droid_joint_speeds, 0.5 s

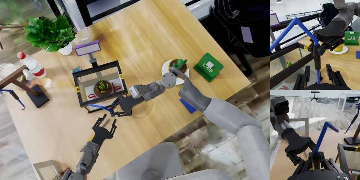R joints 43 21 -58 -76 33 -2 61, 353 143 247, -27 94 -19, 95 29 9, 16. L joints 45 51 7 -119 -27 -26 -6, 334 161 206, 80 -59 -1, -59 -80 -8, 39. Camera 177 83 1025, 31 -6 -95, -18 -98 0

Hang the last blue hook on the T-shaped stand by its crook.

[0.00, 0.00, 0.00, 0.00, 0.00, 0.00, 0.00, 1.00, -0.16, -0.06, 0.10, 0.02, 0.03, 0.09, 0.01, 0.45]
